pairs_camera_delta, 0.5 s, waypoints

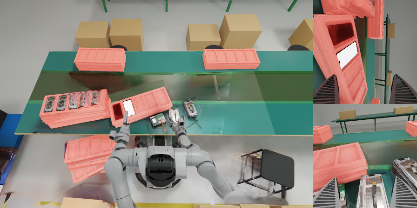R 157 99 1455, -11 -55 83, 99 -5 10, 119. L -221 109 1337, 4 -62 78, 0 -78 -62, 119. Camera 1461, -1 -49 -87

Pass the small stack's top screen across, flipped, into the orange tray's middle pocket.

R: position x=+19 y=+27 z=+36 rotation rx=-5.4 ry=+4.7 rz=-2.4 | L: grip=-1
